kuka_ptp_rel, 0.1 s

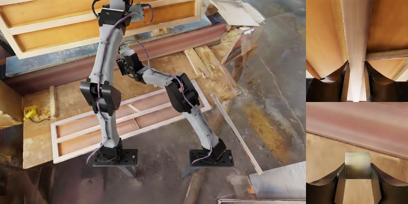R joints 43 143 113 5 6 3, 506 226 89, 73 55 -41, 60 -80 0, 40. L joints -10 112 134 -51 -26 77, 517 248 412, 85 30 -44, -42 -13 -90, 24. Camera -157 48 856, 48 0 -88, 1 -100 0

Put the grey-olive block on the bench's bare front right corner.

R: PTP_REL {A1 -1.10, A2 -1.85, A3 -3.55, A4 1.47, A5 -0.29, A6 -0.18}
R: GRIP(0.0)
L: GRIP(0.0)
